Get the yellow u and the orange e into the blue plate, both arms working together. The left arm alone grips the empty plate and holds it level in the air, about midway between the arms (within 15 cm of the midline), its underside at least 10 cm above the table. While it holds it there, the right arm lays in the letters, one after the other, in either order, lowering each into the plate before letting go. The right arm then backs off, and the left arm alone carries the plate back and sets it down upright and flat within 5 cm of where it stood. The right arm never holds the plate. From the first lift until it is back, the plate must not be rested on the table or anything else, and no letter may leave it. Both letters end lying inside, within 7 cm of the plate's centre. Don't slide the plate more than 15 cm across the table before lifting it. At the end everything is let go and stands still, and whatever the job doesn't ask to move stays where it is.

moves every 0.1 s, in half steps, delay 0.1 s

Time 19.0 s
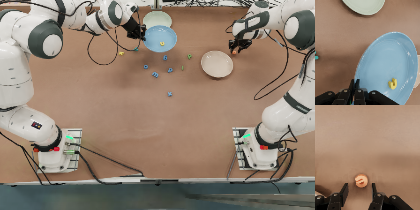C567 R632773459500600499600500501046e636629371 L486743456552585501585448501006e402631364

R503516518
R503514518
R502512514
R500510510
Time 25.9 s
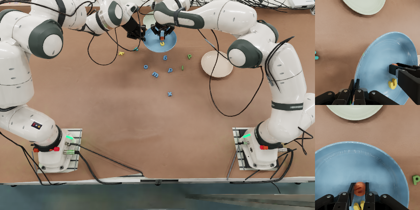C567 R512743462500600499600500501023e593656375 L486743457552585501585448501006e402632364

R502488504
R502496498
R502500494
R502502494
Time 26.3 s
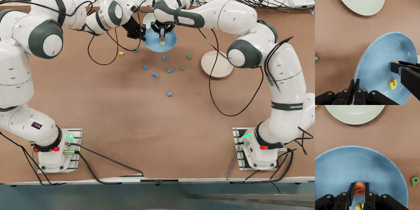C567 R512742463500600500600500500023e593656375 L486743457552585501585448501006e402632364

R502502494
R502502494
R502502494
R502502494
R502500496
R500498496
R500496498
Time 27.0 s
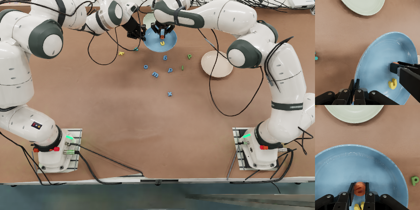C567 R513742462501600500600499500023e593656375 L486743457552585501585448501006e402632364

R500494498
R500494498
R500494498500498500522
R500494498500498500522
R498494500500498500522
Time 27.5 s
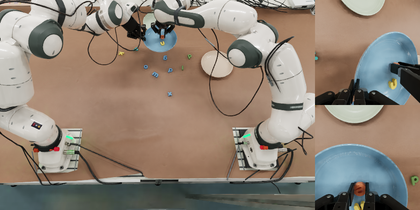C567 R513742462500600500600500500029e593656375 L486743457552585501585448501006e402632364

R498496500500498500516
R500480500
R502464498
R532440491
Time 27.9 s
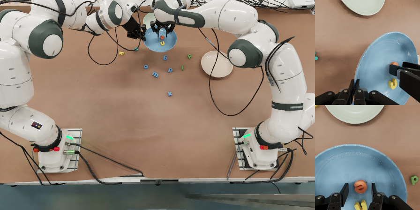C567 R512740462500600500600500500045e594653374 L486743457552585501585448501006e402632364

R563420484
R613434472
R651454461
R676478452 L484502497
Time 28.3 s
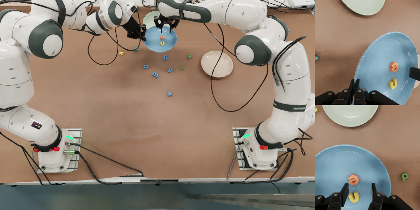C567 R523730462501600501600499500045e600643371 L486743457552585501585448501006e402632364

R684496446 L468502495
R674496444 L432502492
R662490448 L402502489
R636480459 L363500481
